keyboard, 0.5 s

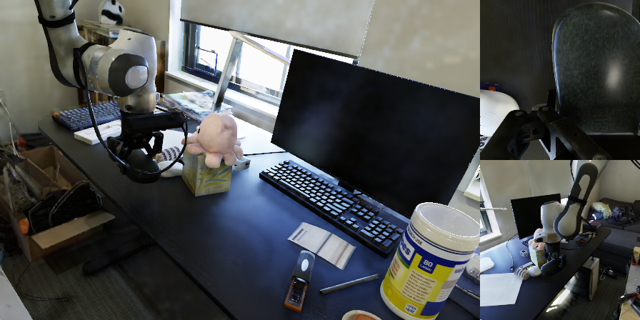R -223 425 752, -2 100 0, -75 -2 -66, 69. Camera 498, 6 43 90, 99 -13 0

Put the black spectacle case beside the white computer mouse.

> a39 f18 w50 x40
